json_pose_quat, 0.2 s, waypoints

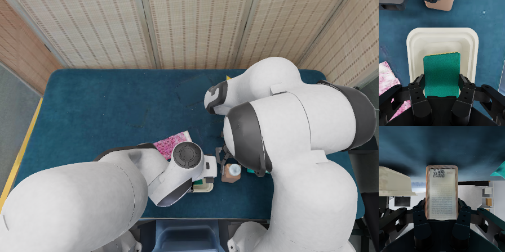R 250 -187 70, -94 15 -31, -16 -99 0, 49. L 242 -28 61, -1 0 -100, -100 1 1, 59. Camera 125 -34 867, 38 0 -93, -4 -100 -1
{"right": {"position": [0.250, -0.187, 0.070], "rotation": [0.045, -0.806, 0.066, 0.586], "gripper": 0.049}, "left": {"position": [0.242, -0.028, 0.061], "rotation": [0.005, 0.704, -0.710, -0.002], "gripper": 0.059}}

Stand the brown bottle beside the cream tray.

{"right": {"position": [0.251, -0.187, 0.067], "rotation": [0.045, -0.807, 0.065, 0.586], "gripper": 0.031}, "left": {"position": [0.242, -0.029, 0.058], "rotation": [0.003, 0.705, -0.710, -0.001]}}
